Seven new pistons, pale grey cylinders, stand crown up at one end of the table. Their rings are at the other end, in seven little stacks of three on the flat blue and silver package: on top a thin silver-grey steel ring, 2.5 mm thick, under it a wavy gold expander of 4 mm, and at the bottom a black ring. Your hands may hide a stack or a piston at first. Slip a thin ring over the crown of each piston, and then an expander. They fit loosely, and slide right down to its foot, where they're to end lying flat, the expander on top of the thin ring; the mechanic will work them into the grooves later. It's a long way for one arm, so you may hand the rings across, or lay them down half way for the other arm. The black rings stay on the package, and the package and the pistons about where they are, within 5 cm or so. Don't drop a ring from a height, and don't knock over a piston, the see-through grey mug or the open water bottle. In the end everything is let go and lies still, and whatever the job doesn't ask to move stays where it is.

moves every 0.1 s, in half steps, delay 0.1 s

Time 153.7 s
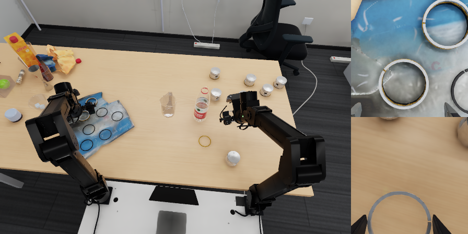C558 R568701379491584554598498519057 L388704382482590539591500541073

R536484569511516503490
R538484569513518503490
R542486566513518503490
R544488565513518503490
R547492562511516501490 L497508511
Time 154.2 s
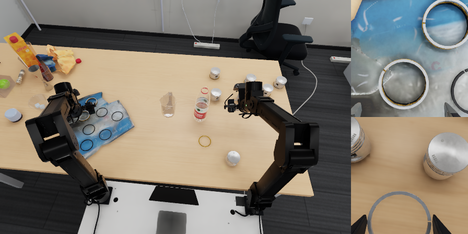C558 R576700393497580560600499506057 L388704382482590539591500541073

R546492556511516501490 L493514520
R531492541509510502490 L494514518
R525492535509508502490 L497512513
R525492533509508502490 L499512511
R523492531509508502490 L499512511
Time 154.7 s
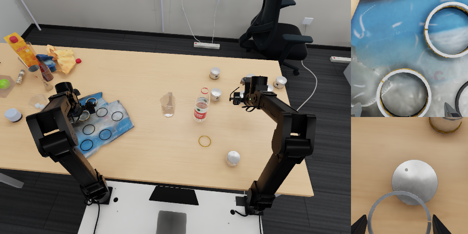C558 R584700403503577563600500496057 L387707385482591538591501541073

R520490528508508500490 L500512508
R516492523508506500490 L500510506
R511492518506504500490 L501508504
R506496515 L502508501
R503500512 L502512501
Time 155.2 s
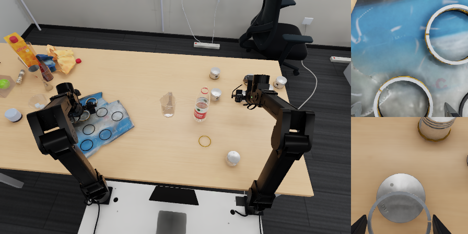C558 R588701407505576565600501492057 L386710386482590539591501541073

R503506512 L502514501
R503506512 L502514501
R504504507 L502508501
R503498505 L500504502
R502494508
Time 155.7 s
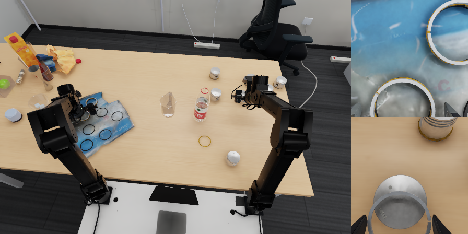C558 R588703408505576565600501492057 L386712386482590539591501541073

R501494506
R503494505
R501496506
R500496502
hold
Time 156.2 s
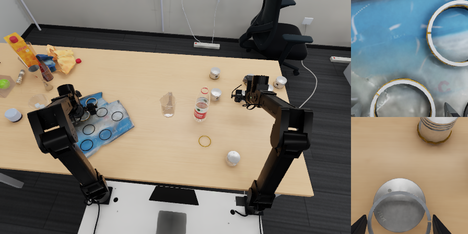C558 R588703408505575566600501492057 L386712386482590539591501541073

hold
R499504504 L502500500500500500473
R498508509 L502500500500500500473
R499510513 L500500500500500500485
R498508515 L500500500500500500489
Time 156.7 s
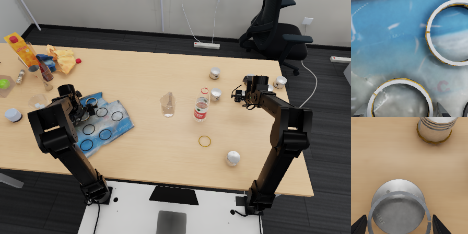C558 R588704409505575566600501491057 L386712386482590539591501541058

R498504515 L500488500500500500489
R499502513 L500476500500500500489
R498500509 L508462498500504500490
R497498505 L516456498500510500490
L530468494500512500490
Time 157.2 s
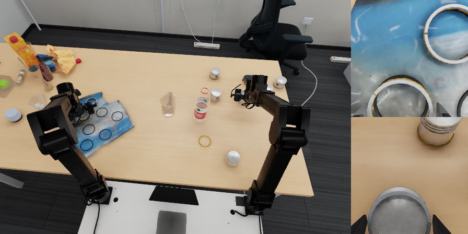C558 R588705411505575566600501491057 L387707386482590539592501540058

R499500502 L541480491500514500490
L545490489500514498490
R499500502 L545494489500514498490
R499502502496500501490 L545496489500514500490
R499502504492500500490 L545496489500514500490
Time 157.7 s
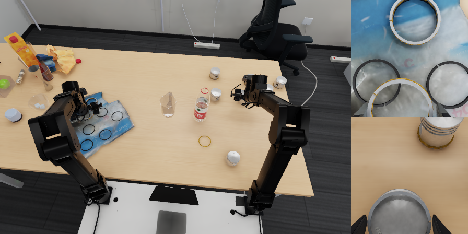C558 R588705412505575566600501491057 L396705384487590540595500531058

R499506502484500502490 L543496489500514500490
R500510500480500501490 L541496491500514500490
R499516496478500502490 L543498491500514500490
R500520494476500502490 L545500489500512500490
R500522492480500501490 L543500489500512500490
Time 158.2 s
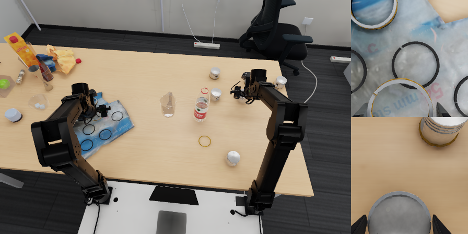C558 R588706414504583556600501491057 L408705381492591541598500520058

R499522490484500502490 L541498491500512502490
R500522492488500501490 L539496492500512502490
R499520496492500502490 L539498492502512500490
R499514496496500501517 L541498490502512500490
R501508496498500500517 L541498491502512500490
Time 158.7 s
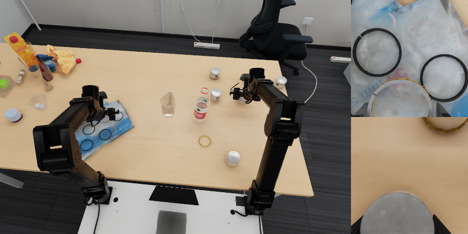C558 R588710413504587549600501491061 L418705379496591542600500509058

R501490496498500500511 L541498491502512500490
R501476498 L541498491500510502490
R498452492498494500500 L541498491500510502490
R493432487498490500500 L539498492500510500490
R477446469498486500500 L539500490500510500490
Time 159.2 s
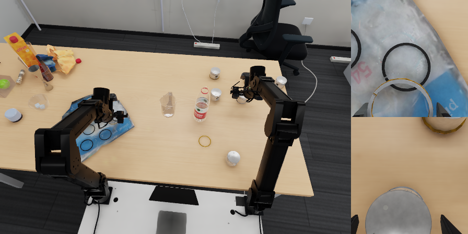C558 R588703412503588548600501493072 L428705377500591542600501499058

R462472450498484499500 L541500490500510500490
R451498438496482499500 L541500490500512500490
R450506441496482501500 L539500490502512500490
R456504443500482500500 L541500490502510500490
R458504443500482500500 L541498491502510501490
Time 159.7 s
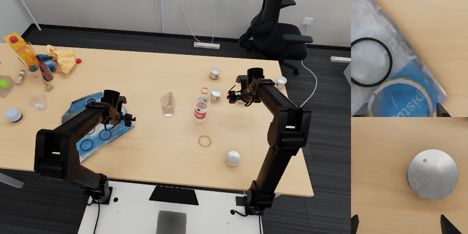C558 R579701400498589546600500504072 L438706374504591542599500490058

R460504442500484500500 L540498494500510502490
R462504442500484502500 L539498492500510500490
R466504439500484502500 L539500492500510500490
R468506438500482500500 L541500491500512500490
R469506436500482500500 L541500491500512500490
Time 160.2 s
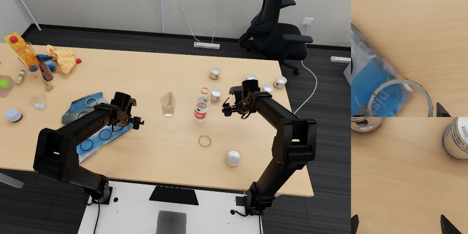C558 R570703383492589544598500518072 L449706372509591541598500479058

R471508435500484500500 L540500494502510500490
R469508436498484500500 L540500494502510501490
R468508438498484500500 L542498495502510501490
R463508437498482500500 L542500493500510500490
R459510438499482502500 L540498496500510500490
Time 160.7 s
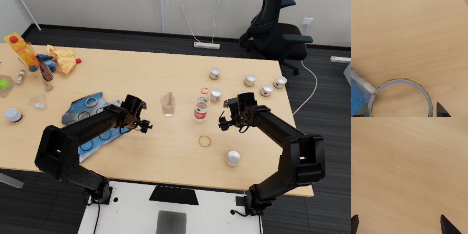C558 R564705369488590542596500529072 L458707369512591541595501470058

R454510444499484502500 L540498496502510500490
R449510447498484500500 L542498493502510500490
R445510454498486500500 L542498493502512500490
R444510459498486500500 L542498495502512500490
R447510464498488500500 L538498496502510500490
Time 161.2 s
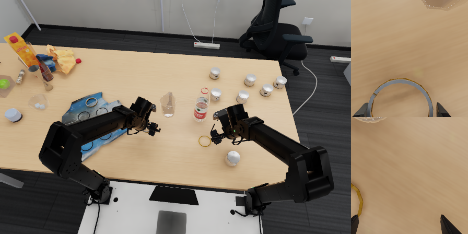C558 R550707355481590538590500544072 L469707367517591539591500459058

R455508470498490499500 L534498497500508500490
R463508478498494499500 L527498499502506501490
R480506487 L515498500
R485506489498498500500 L513498501500502500490
R482506488498496500500 L513498501
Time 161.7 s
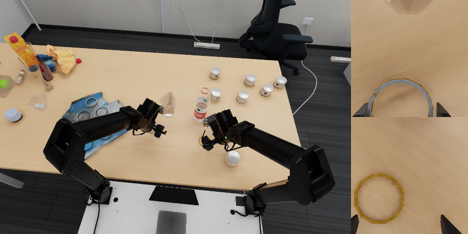C558 R543708351479591537587501549072 L475707366518591538589501455058

R481506488 L514498498500504500490
R485508489498498499500 L512498499
R489506490500498498500 L510498499
R489506490500498498500 L508498500500502500490
R487506491498498500500 L508498500500502500490
